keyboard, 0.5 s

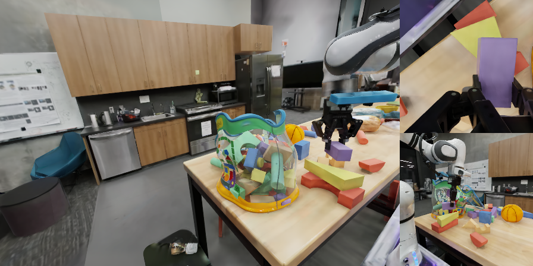R 433 251 502, -4 98 -17, -99 -2 16, 36. Camera 400, -3 30 95, 100 10 0

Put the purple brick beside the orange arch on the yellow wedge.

> a3 f21 s4 x36
